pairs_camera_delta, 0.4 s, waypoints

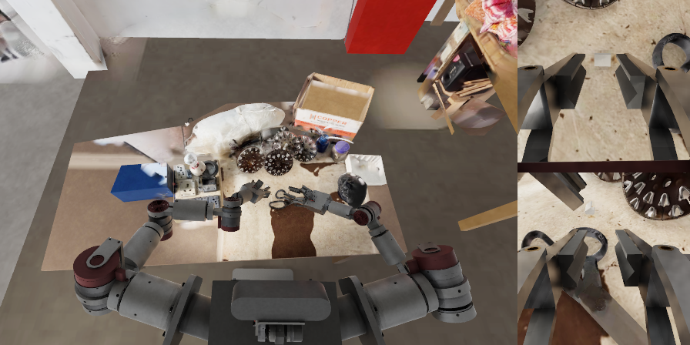R 141 91 1218, -69 -21 69, 57 -74 35, 26. L 26 67 1242, 34 -10 93, 81 53 -24, 28. Camera 1191, 1 -42 -91

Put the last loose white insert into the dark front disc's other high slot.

R: position x=+0 y=+0 z=+0 rotation rx=+0.0 ry=+0.0 rz=+0.1 grip=+1 | L: position x=+15 y=-9 z=+6 rotation rx=-16.2 ry=-10.7 rz=+4.7 grip=+1
